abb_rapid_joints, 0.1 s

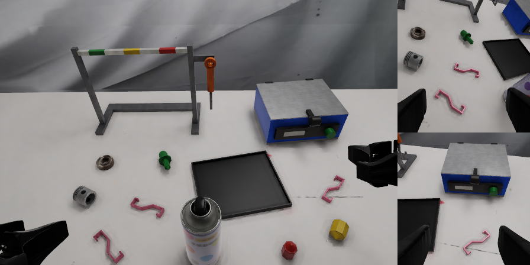R joints 8 49 -25 7 13 -6, 277 -253 194, 81 16 -57, 16 -99 -4, 65. L joints -28 26 -11 0 25 -24, 175 217 170, 76 -35 -55, -19 -93 32, 78. Camera 16 -12 480, 73 4 -68, 1 -100 -5
T_ROB_R: MoveAbsJ [7.7,49.5,-24.8,7.2,13.0,-6.5], vmax, fine, tool0;
T_ROB_R: g_MoveTo 64.8;
T_ROB_L: MoveAbsJ [-27.6,26.0,-11.2,0.3,25.0,-24.3], vmax, fine, tool0;
T_ROB_L: g_MoveTo 77.8;

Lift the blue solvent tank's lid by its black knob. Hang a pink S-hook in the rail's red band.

T_ROB_R: MoveAbsJ [7.9,61.0,-33.3,1.0,16.4,-0.1], vmax, fine, tool0;
T_ROB_R: g_MoveTo 53.6;
T_ROB_L: MoveAbsJ [-32.9,33.3,-14.9,7.9,27.3,-39.6], vmax, fine, tool0;
T_ROB_L: g_MoveTo 71.5;
